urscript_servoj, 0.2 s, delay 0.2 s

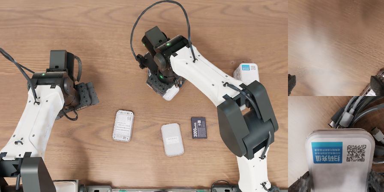R joints 34 123 97 -60 -3 -14, 351 -10 62, 3 6 -100, 74 -67 -2, 60. L joints 1 86 57 -54 0 -21, 273 256 94, 12 0 -99, 36 -93 4, 79. Camera 26 38 890, 33 2 -95, 0 -100 -2
servoj([0.5981, 2.1463, 1.6912, -1.0532, -0.0468, -0.2487]) # right
rq_move(97) # right
servoj([0.0123, 1.5051, 0.9937, -0.9356, 0.0087, -0.3610]) # left
rq_move(47) # left

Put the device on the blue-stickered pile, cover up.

servoj([0.3114, 1.9036, 1.5256, -1.0835, -0.0291, -0.1374]) # right
rq_move(114) # right
servoj([-0.3778, 1.4564, 0.9433, -0.8951, 0.0107, -0.3634]) # left
rq_move(44) # left
